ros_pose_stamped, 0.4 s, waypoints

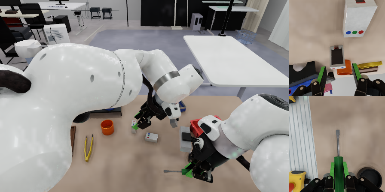R 253 -148 66, 4 36 -93, 99 -10 0, 19. L 478 43 65, 6 62 -78, -99 10 0, 58. Camera -19 15 599, 79 -1 -61, -1 -100 1
right_pose: {position: {x: 0.2527, y: -0.1481, z: 0.0657}, orientation: {x: -0.729, y: -0.658, z: -0.138, w: 0.125}}
right_gripper: {position: 0.0188}
left_pose: {position: {x: 0.4784, y: 0.0427, z: 0.0650}, orientation: {x: -0.633, y: 0.701, z: 0.220, w: 0.243}}
left_gripper: {position: 0.0582}

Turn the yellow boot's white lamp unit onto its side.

right_gripper: {position: 0.0000}
left_pose: {position: {x: 0.4810, y: 0.0355, z: 0.0566}, orientation: {x: -0.597, y: 0.656, z: 0.311, w: 0.341}}
left_gripper: {position: 0.0575}
